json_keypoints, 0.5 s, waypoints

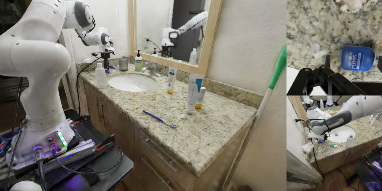R 581 475 13, -1 -2 -100, 63 77 -2, 81. Camera -77 -568 386, 65 61 -45, 68 -73 1
{"arm": {"points": [582.2, 477.0, 133.1, 549.3, 435.7, 14.2, 612.8, 513.5, 12.0]}}

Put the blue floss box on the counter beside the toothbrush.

{"arm": {"points": [584.4, 478.9, 126.6, 553.9, 439.1, 6.6, 615.1, 518.3, 6.5]}}
